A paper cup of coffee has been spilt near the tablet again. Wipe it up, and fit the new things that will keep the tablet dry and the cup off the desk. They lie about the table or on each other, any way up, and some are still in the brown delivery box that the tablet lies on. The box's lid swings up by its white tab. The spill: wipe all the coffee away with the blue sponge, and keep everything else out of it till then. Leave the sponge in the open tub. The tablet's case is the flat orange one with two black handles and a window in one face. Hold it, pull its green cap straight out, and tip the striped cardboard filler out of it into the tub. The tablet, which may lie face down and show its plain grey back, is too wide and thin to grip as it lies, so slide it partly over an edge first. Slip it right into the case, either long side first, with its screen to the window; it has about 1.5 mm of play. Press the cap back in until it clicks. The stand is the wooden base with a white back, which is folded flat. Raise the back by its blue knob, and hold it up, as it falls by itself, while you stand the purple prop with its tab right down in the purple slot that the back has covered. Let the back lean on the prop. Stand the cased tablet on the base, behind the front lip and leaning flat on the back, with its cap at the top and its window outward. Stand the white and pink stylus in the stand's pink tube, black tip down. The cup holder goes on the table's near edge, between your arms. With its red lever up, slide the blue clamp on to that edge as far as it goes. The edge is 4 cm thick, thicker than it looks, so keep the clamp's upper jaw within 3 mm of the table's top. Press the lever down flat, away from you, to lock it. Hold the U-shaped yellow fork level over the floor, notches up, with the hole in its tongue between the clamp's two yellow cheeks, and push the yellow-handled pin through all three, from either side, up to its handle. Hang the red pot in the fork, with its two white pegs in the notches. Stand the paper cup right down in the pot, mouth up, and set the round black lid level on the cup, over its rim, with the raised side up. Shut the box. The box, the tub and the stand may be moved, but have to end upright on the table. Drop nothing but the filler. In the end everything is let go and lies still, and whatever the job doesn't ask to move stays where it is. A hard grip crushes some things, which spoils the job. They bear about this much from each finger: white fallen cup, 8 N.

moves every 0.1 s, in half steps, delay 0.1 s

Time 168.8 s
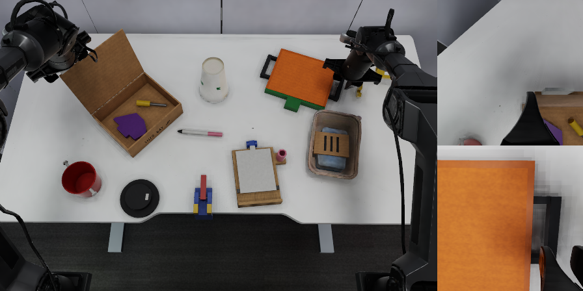C567 R585704380502599517593504463022 L413656365463585538569498572047

L504486496501500499500
L500496500
L500496500
L501496499
L501496499
L501496499
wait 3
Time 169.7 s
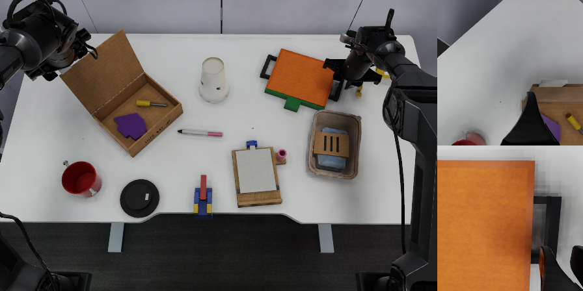C567 R585704380502599517593504463022 L414653364463585538569498572047

hold
hold
hold
L519524494495502494533
L536548486489504491533
L546564483486506488519
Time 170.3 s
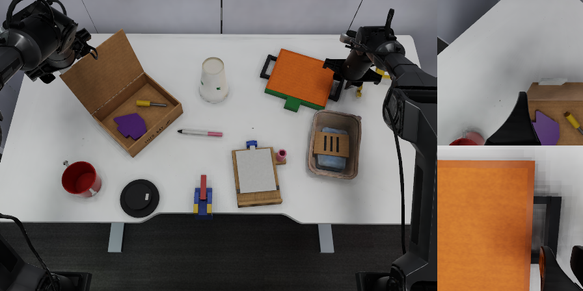C567 R585704380502599517593504463022 L415654364465586537569497572069

L554578479482506486500
L556582479482504486500
L558582478484504485500
L542558484488502489500
L542556484488502489500
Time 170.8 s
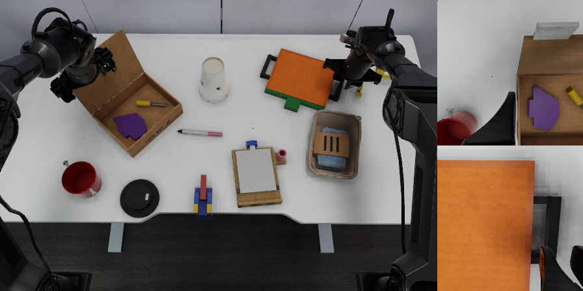C567 R585704380502599517593504463022 L424667360474592529570497571079

L545562481486502488500
L554574479485502486500
L541558482489502491500
L543558485489502491500
L549562486488502489500
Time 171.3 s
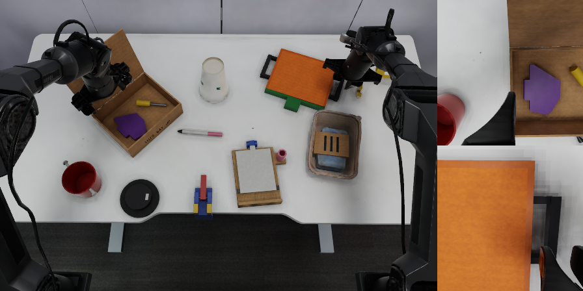C567 R585704380502599517593504463022 L432677357481596522570497571079

L555568486488500487500
L556576490488500487500
L551574494492500488500
L541562498495502491500
L523556501497500494500
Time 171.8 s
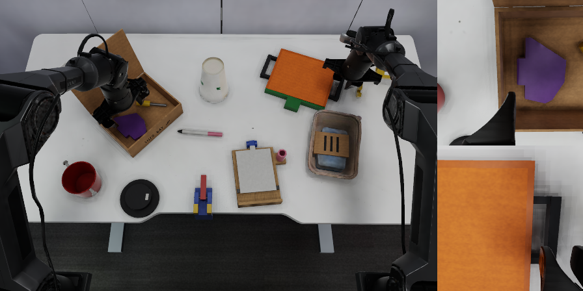C567 R585704380502599517593504463022 L441691354489598515570497572079

L507550505
L500546506
L494540505500498500500
L493534507
L491528508
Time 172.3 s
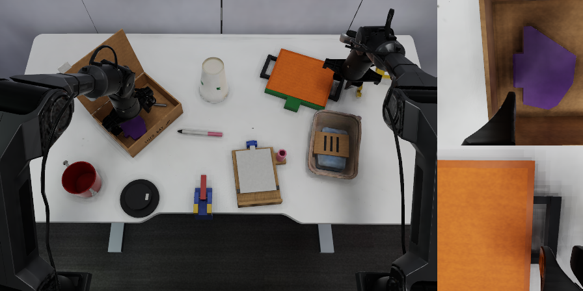C567 R585704380502599517593504463022 L443700353491599514570496571079

L488524508
L487522506
L490518507
L496512501500500503500
L499506496497502503500
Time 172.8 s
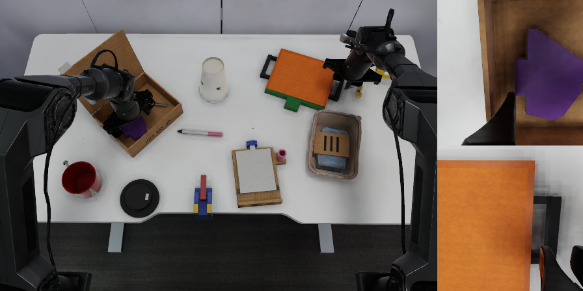C567 R585704380502599517593504463022 L442703354491599514569496572079

L500504497
L497504497
L499504499
L499504499
L499504499
L499504499
L499504499
L499504499
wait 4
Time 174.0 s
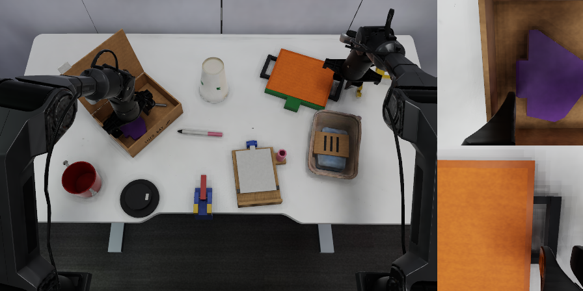C567 R585704380502599517593504463022 L442703354491599513569497572079

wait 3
L495514494
L488524489499502501500
L489524491
L491522492
L490520495
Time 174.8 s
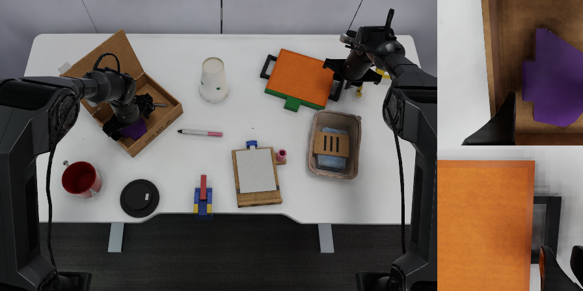C567 R585704380502599517593504463022 L441706353490599512571499571079

L494516505503498500493
L497514511504498499493
L496510514
L501508516506496497500
L502508517504496499500
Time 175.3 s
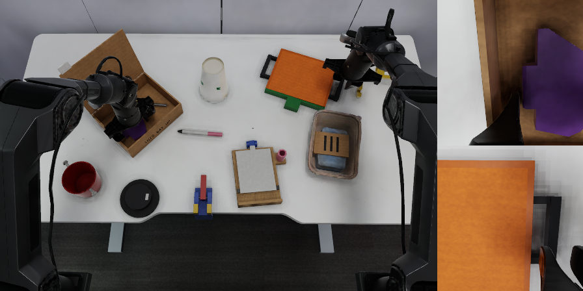C567 R585704380502599517593504463022 L441709353490599512571499570073

L502504509
L503500500500498497500
L500498497500498497460
L499498499500498497460
L500498500501498499460
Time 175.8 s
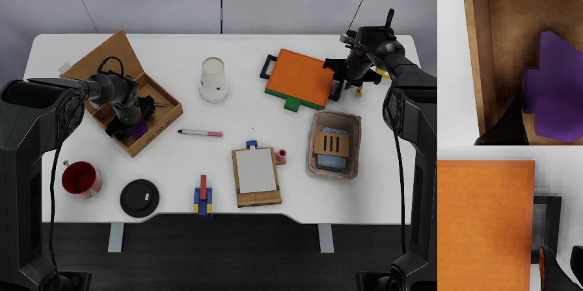C567 R585704380502599517593504463022 L441710354489599513571498571069

L500498500501498499460
L499498499501498499460
L499498499
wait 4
R471478486497496508510 L503464495499498499490
R445454471496490517510 L506430489497500497490
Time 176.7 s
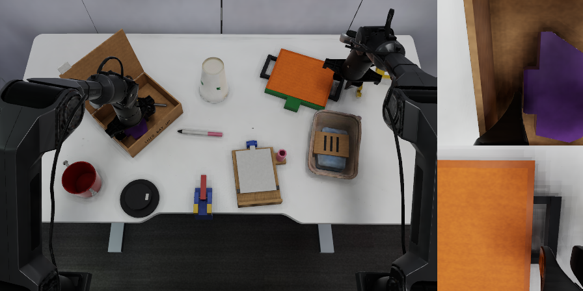C567 R585704380502599517593504463024 L441710354490599513571498571069

R420428459496486525505 L529398493502508490490
R406406458498484531500 L550382493505518485490
R400398458501484534500 L574380493510528478490
R399398456504484534500 L590384489511536474490
R401402452504482534500 L594392488513540472490
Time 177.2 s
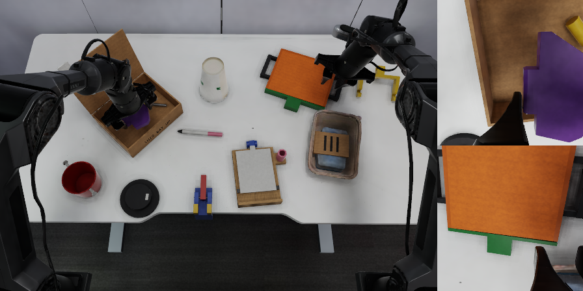C567 R571690373483598514593520470031 L448689353500598517576489563069

R401404452507482534500 L594398488514540471490
R401402452507482534500 L594406491514540471490
R402402454509482535500 L594412491517540471490
R402400454511482536500 L595418495520540471490
R402400451512482535500 L596420497520540471490
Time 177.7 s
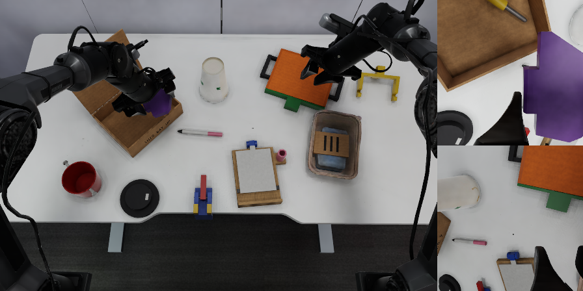C567 R552672364459590515588543482031 L465670350525594524586467539069

R412412456512482532500 L588430499520536474490
R421420460513484529500 L581438503518532478490
R431428465510486526500 L573440507518530478490
R438434467510488523500 L582448504518532478490
R441436467510488523500 L592456498518538476490
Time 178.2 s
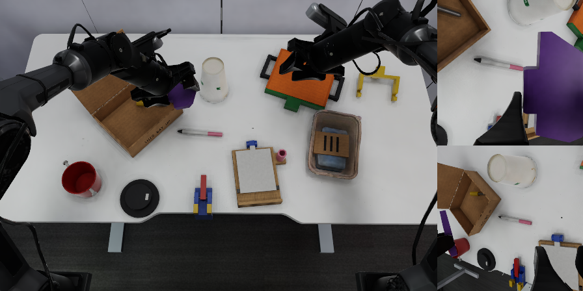C567 R536656357441579517579561494031 L480659349545586526586451514069

R457454476506490516500 L571468498515528481490
R478476490505496509500 L575476497515528481490
R497492503503500503500 L582480496515530478490
R501494504 L568482498514526482490
R501494501 L574484498515528481490
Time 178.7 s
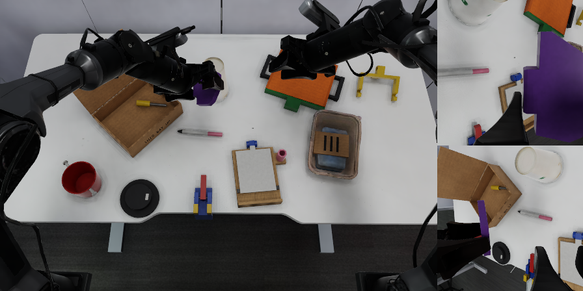C567 R530651354434574517575567499031 L493655348560576523579440491069

R503494503 L582486499517528480490
R501494504 L574488498515526481490
R500494503 L578492494515526481490
R501494501 L575496494515524481490
R503494503 L574496496515522481490
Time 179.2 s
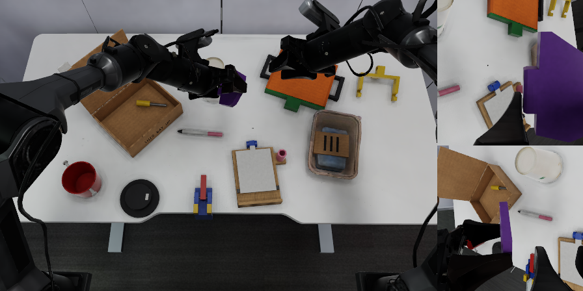C567 R530651354434574517575567499031 L506656348572567519570433473069

R500494503 L561496496512518484490
R501494504 L551494497511514485490
R503494503 L544494498509512486490
R500494503 L541494498509512489490
R501494504 L538494498508510491490
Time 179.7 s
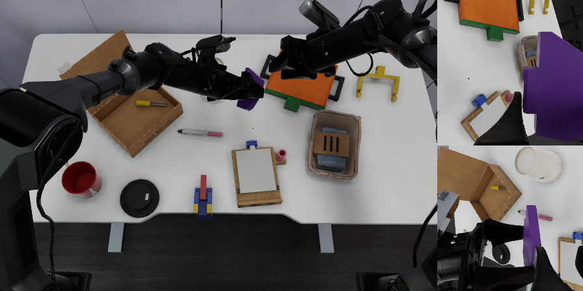C567 R530651354434574517575567499031 L514658347578560516561431462069

R501494504 L533492498505510490490
R501494501 L533492498505508490490
R500494503 L527492497503508492490
R501494504 L517488501503504495490
R503494503 L505486503503500497490
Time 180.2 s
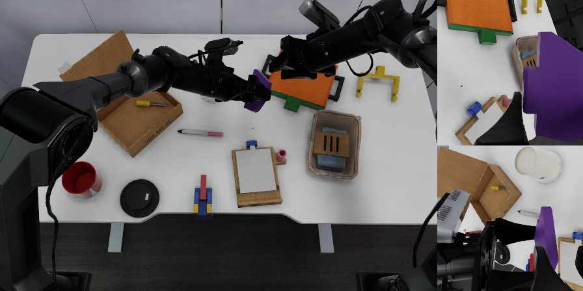C567 R530651354434574517575567499031 L518660347580558514558430458069

R501494501 L505486503
R500494503 L505486503
R500494503 L505486503
R503494503 L507486502
R503494503 L507486502
R500494503 L507486502
R500494503 L507486502
R503494503 L507486502
R503494503 L507486502
R501494504 L507486502
R500494503 L507486502
R501494501 L507486502
R501494504 L507486502
R501494504 L506488500
R500494503 L504490502
R501494504 L504494502
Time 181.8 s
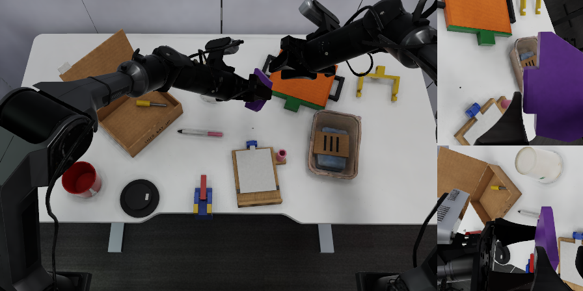C567 R530651354434574517575567499031 L518659347581557515557430458069

R501494504 L501496501
R501494504 L501496501
R488510505 L501496501
R477524507 L501496501
R470534508 L501496501
R466540507 L501496501
R467538505499500501500 L501496501
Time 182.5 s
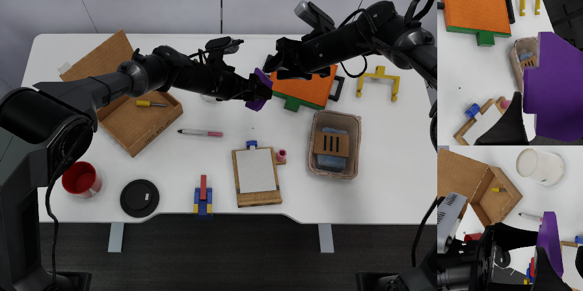C567 R527654356434573518574567500031 L518659347581557515557430457069

R471534507
R477526504
R480518507
R481512509503500503500
R482510510
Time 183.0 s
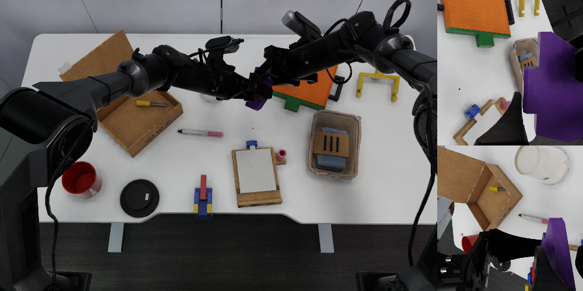C567 R523660356434573516574567499031 L518658347581557515557430457069

R482510510
R490506504
R497500500500500500500
R499498499500500500468
R499498499500500500468
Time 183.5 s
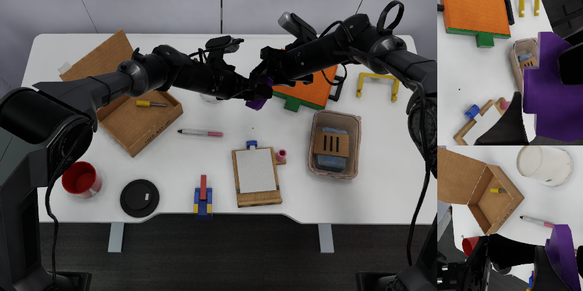C567 R522661357433573517574568499024 L518658347581557515557430457069

R499498501500502500483
R500502500500502500489
R500502500500502500489
R501502499500502500489
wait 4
L500500500500500500514
L500500500499500499511
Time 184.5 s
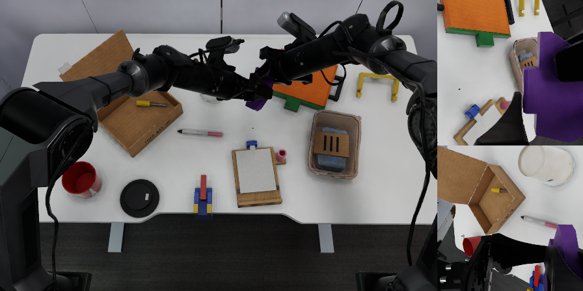C567 R521661357433572517573568499012 L519658347581557515557430457070

L500500500499500499509
R499496501 L500504500
R498494504 L499508499
R498496504 L497508500
R498496504 L472490493
R498494504 L445474487499502501500
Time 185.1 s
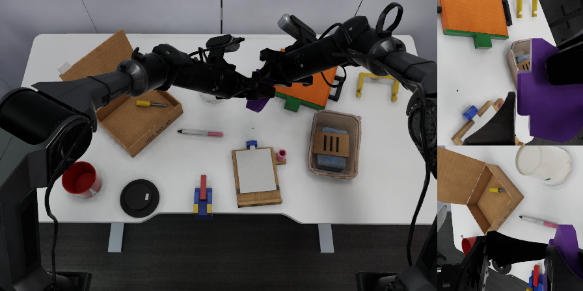C567 R521662356434573517574568498012 L519657347581556515556430457079

R498496504 L437464481
R498496504 L437468484497502503500
R500496503 L460494488
R500496503 L481516493497500505500
R498496504 L492524494497500505500
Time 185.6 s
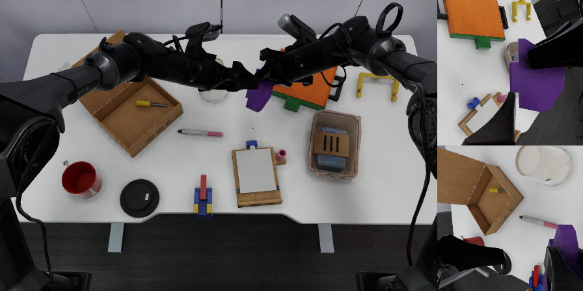C567 R521662356434573517574568498012 L509647346582554516555429455079

R497496503 L496526493497500505500
R497496503 L495526494497500505500
R500496503 L495526494496500504500
R499496501 L496526493496500504500
R499496501 L495526494497500505500
R499496501 L495526494497500505500
R499496501 L495526494497500505500
R499496501 L496526493497500505500
R499496501 L495526494496500504500
R499496501 L495526494497500505500
R499496501 L496526493497500505500
R499496501 L495526494
R519506488496496493490 L471508488496500504500
R542518475491494484490 L446492481494500505500
R553522469488494481490 L437484478494502505500
R564530461487494477490 L436488482501508510466
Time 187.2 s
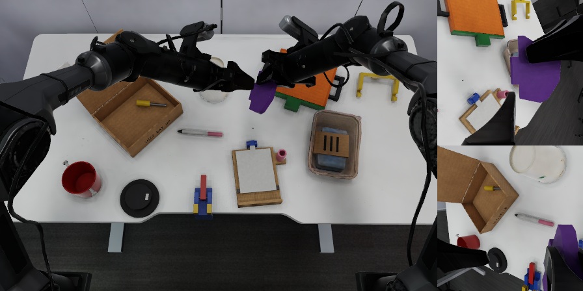C567 R524663355437576515576564498012 L506645345582554515555429455079

R570536456484492474490 L442498480508514515466
R569538454486490472490 L446504479509516516480
R572540454485490471490 L471524483512522519500
R575540452483490469490 L495540488514526522500
R569536457483492472490 L507548493514526522500
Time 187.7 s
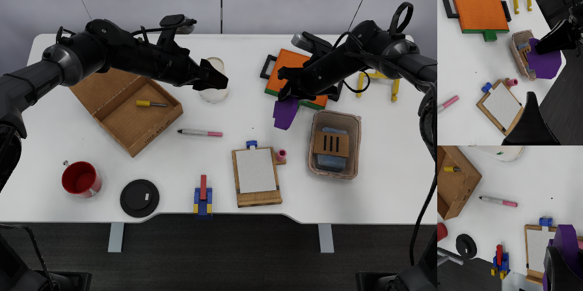C567 R538670348450587505587550497012 L497640343580559512555437445046

R569540454482492473490 L513550494516526521500
R571546453479490473490 L510552493516526521500
R569548451479490473490 L507550496516524521500
R572552449476490470490 L507552499517526522500
R577554445473490467490 L508552500520526522500
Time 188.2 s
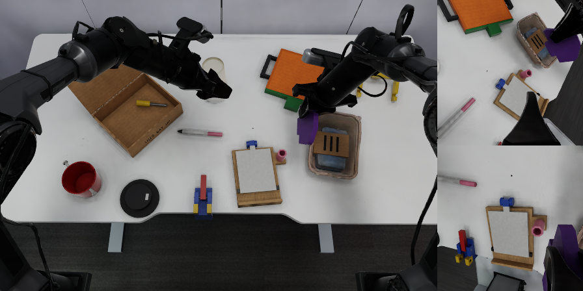C567 R550676341466594494594534499012 L499646342574567506550451429046

R568546450477490472490 L508548500517522519500
R569544449477490472490 L508550500517524519500
R574544447475488469490 L507552502519526521500
R562538452477490475490 L506546500516522518500
R559536455479492476490 L507550499519526521500
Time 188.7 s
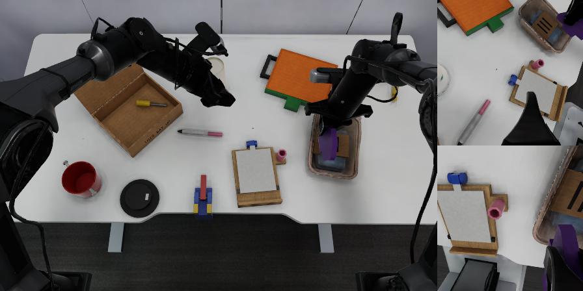C567 R563682333485597481599516503012 L501651342567574503541466415046

R556532458479492476490 L510552499520530522500
R538522474485494484490 L513556499524536524500
R519510488493496493490 L511558498526538525500
R509504495 L511560498526540525500
R506504495 L511558498524540527500
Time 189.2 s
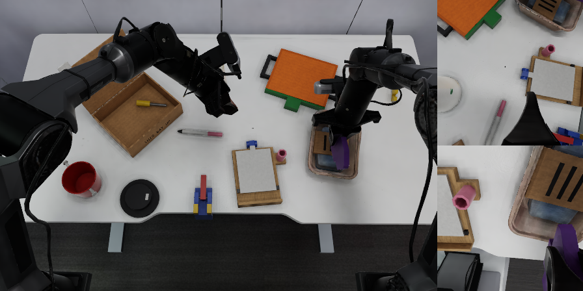C567 R569685329495597475600506506012 L503657341557582500523484404046

R506504495 L511558498523540525500
R506504495 L511556498523540525500
R506504495 L512558495523540525500
R506504495 L512556495523540522500
R506504495 L513556496523542522500
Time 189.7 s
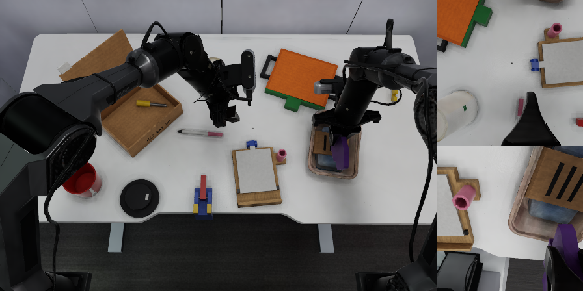C567 R569685329495597475600506506012 L506665341545590500497501400046

R506504495 L513556499523542522500
R506502495 L513556499523542525500
R504502496 L513556496523542525500
R503502497 L513554496521542524500
L513554496521542524500
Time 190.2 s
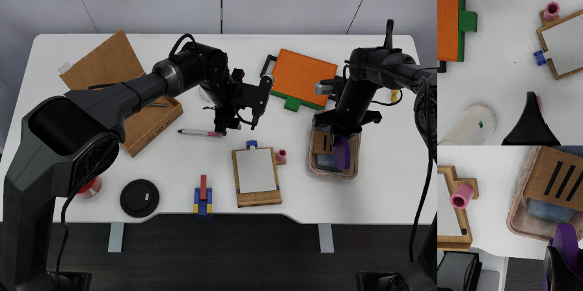C567 R570686329496597474600506506012 L508672340531595502467513406046

L513554499521542524500
L514554498521544524500
L513554496520544522500
L513554496520544522500
L513552496520544522500
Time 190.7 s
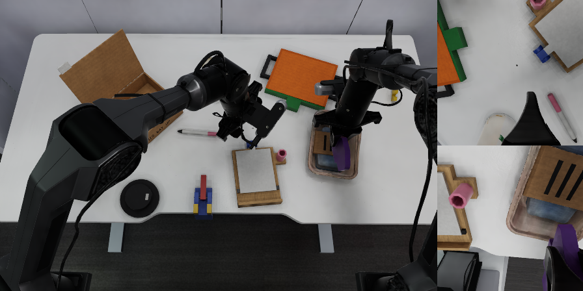C567 R570686329496596474600506506012 L511679340519598507440518422046

L514552498521544524500
L516552497520546522500
L516552497519546524500
L516552497519546524500
L513552496520546525500
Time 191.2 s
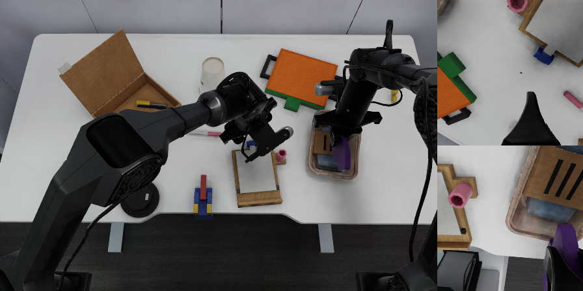C567 R570686329496596473600506506012 L515685340508598515417516446046

L512552495518546527500
L514552495517546525500
L514550495516544524500
L512546495514538522500
L509542495513532518500
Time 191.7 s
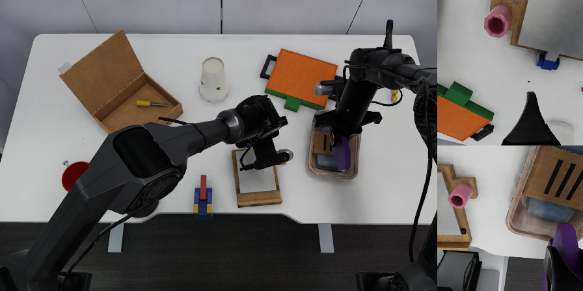C567 R570686329496596474600506506012 L518692339499597525404506473046

L507538496511528515500
L507536496509528513500
L507532496506524513500
L499526496504514510500
L490520495501504507500
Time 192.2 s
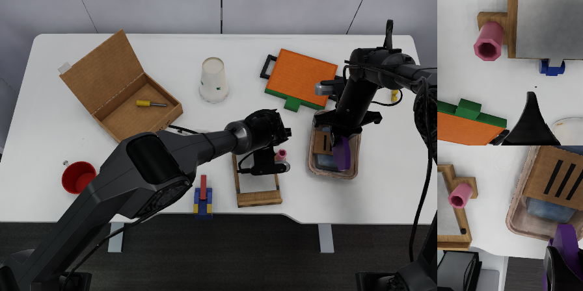C567 R570686329496596474600506506012 L520695339496595531401499489046

L489518497
L490518495
L490518495
L490518495
L490518495
L490518495
L490518495
